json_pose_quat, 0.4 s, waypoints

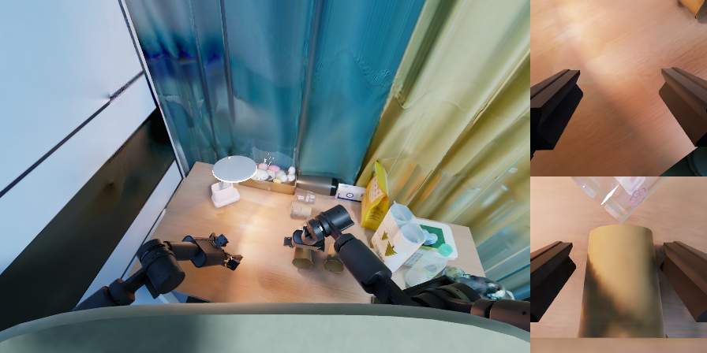R 559 -150 39, 33 -5 -94, -16 -99 0, 68. L 496 105 136, 39 -41 -82, -73 -68 -1, 62. Base. Camera 119 1 935, 66 -1 -75, 0 -100 1
{"right": {"position": [0.559, -0.150, 0.039], "rotation": [0.013, 0.982, -0.080, 0.168], "gripper": 0.068}, "left": {"position": [0.496, 0.105, 0.136], "rotation": [0.114, 0.875, -0.381, 0.275], "gripper": 0.062}, "base": [0.000, 0.000, 0.000]}

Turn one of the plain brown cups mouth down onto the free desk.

{"right": {"position": [0.565, -0.152, 0.025], "rotation": [0.014, 0.983, -0.077, 0.168], "gripper": 0.064}}
